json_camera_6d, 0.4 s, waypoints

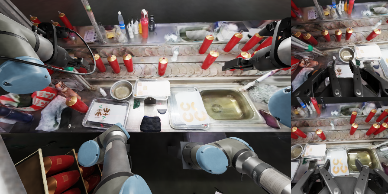R 393 -126 428, 4 -4 100, 100 2 -4, 88. L -317 -152 482, 9 -2 100, 99 8 -8, 52. Camera 766, -3 -45 -89
{"right": {"position": [0.393, -0.126, 0.428], "rotation": [0.019, -0.999, -0.040, 0.999, 0.021, -0.039], "gripper": 0.088}, "left": {"position": [-0.317, -0.152, 0.482], "rotation": [0.077, -0.997, -0.023, 0.993, 0.079, -0.085], "gripper": 0.052}}

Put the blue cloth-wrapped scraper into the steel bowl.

{"right": {"position": [0.393, -0.126, 0.428], "rotation": [0.019, -0.999, -0.040, 0.999, 0.021, -0.039], "gripper": 0.088}, "left": {"position": [-0.191, -0.149, 0.576], "rotation": [0.437, -0.898, 0.054, 0.877, 0.412, -0.249], "gripper": 0.053}}
